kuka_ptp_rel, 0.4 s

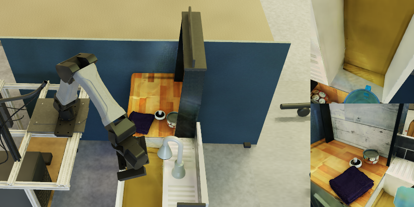R joints -46 118 81 -57 -24 34, 289 -165 158, 24 33 -91, -95 -11 -29, 55. Camera 379 -948 1184, -2 70 -71, 100 3 0

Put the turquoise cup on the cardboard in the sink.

PTP_REL {A1 -0.05, A2 0.05, A3 -0.06, A4 0.05, A5 -0.07, A6 -0.06}
GRIP(52.9)
